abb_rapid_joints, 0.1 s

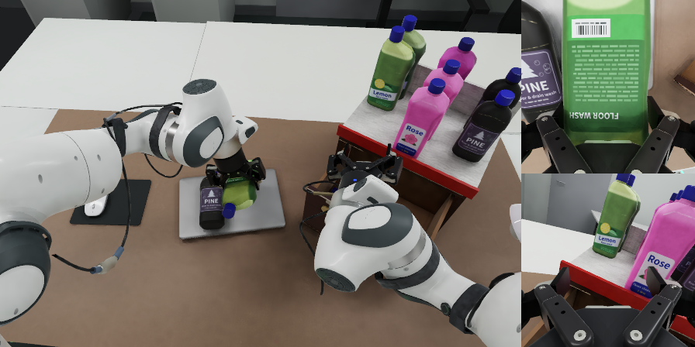R joints 12 -19 23 -142 -106 128 114, 544 -198 318, 96 -27 -9, -23 -92 31, 88. L joints -3 14 -29 -109 -6 125 -29, 538 95 122, -5 -21 -98, 7 -98 21, 84. Camera -4 -7 924, 60 6 -80, 8 -100 -1
T_ROB_R: MoveAbsJ [11.7,-18.8,22.8,-142.0,-105.6,128.0,114.0], vmax, fine, tool0;
T_ROB_R: g_MoveTo 87.7;
T_ROB_L: MoveAbsJ [-3.5,14.0,-28.9,-108.8,-5.9,125.0,-28.5], vmax, fine, tool0;
T_ROB_L: g_MoveTo 84.0;

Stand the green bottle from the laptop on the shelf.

T_ROB_R: MoveAbsJ [12.9,-14.6,25.1,-142.5,-108.9,128.2,112.4], vmax, fine, tool0;
T_ROB_R: g_MoveTo 87.4;
T_ROB_L: MoveAbsJ [0.0,16.1,-30.2,-102.4,-14.9,117.2,-20.6], vmax, fine, tool0;
T_ROB_L: g_MoveTo 62.1;
